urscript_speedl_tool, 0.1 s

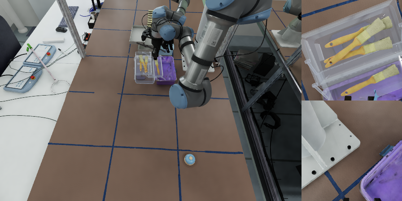R 175 894 1095, 33 90 -29, -66 0 -75, 40. L 54 808 916, 0 100 0, 33 0 94, 28. Camera 1009, 2 83 56, 100 -2 0

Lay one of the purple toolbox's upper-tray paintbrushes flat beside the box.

speedl(in_tool([0.010, 0.009, 0.091, 0.00, 0.00, 0.00]), a=5) # right
rq_move(141) # right
speedl(in_tool([0.030, 0.003, 0.008, 0.00, 0.00, 0.25]), a=5) # left
rq_move(144) # left
